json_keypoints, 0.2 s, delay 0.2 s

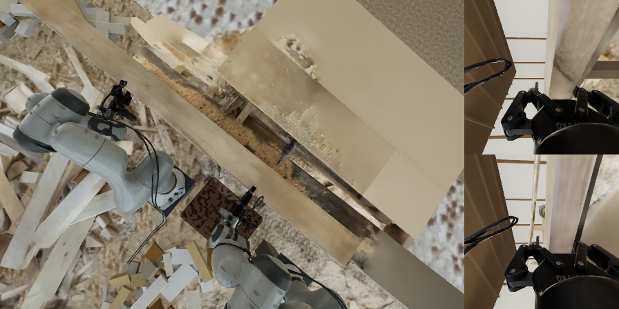R 246 30 39, 100 6 -3, -3 -1 -100, 76. L 251 920 39, 94 34 -2, -1 -1 -100, 76. Camera 196 127 1094, 11 9 -99, 63 -78 0
{"right": {"points": [125.9, 22.3, 42.6, 247.3, 30.2, 86.3, 244.0, 29.6, -9.2]}, "left": {"points": [137.9, 878.7, 41.0, 250.0, 919.1, -9.1, 251.4, 920.2, 86.9]}}

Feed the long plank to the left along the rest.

{"right": {"points": [126.0, 21.7, 63.0, 246.0, 29.4, 109.8, 245.5, 29.6, 15.0]}, "left": {"points": [138.3, 878.2, 60.6, 251.4, 918.5, 13.0, 251.0, 919.1, 108.5]}}
